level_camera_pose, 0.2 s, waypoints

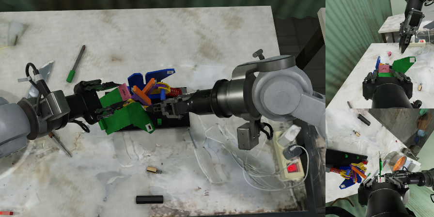R -24 706 269, -75 64 16, -63 -61 -48, 21. L -96 736 317, 62 62 48, 39 28 -87, 37. Camera 996, 0 94 35, 100 0 0
R494676317425564516437439452021 L476684329562562548539528413037

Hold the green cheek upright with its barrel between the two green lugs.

R492678318425564516437439451020 L476684329563561548539529413000
